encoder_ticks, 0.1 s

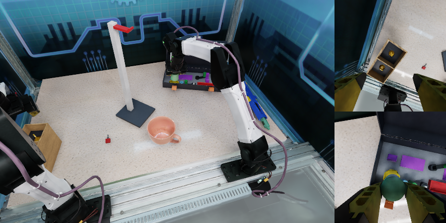R joints 17 136 120 -50 11 23, 543 -177 82, 43 -7 -90, -14 -99 1, 43. L joints 28 83 86 -78 2 5, 260 435 228, 23 10 -97, 37 -93 0, 93. Camera -225 73 694, 64 -17 -75, -26 -96 0
2242,3591,3408,1479,2175,2304,43,2364,2996,3025,1159,2069,2105,93

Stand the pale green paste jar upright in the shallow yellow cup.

2242,3596,3389,1516,2174,2302,0,2364,2996,3025,1159,2069,2105,93
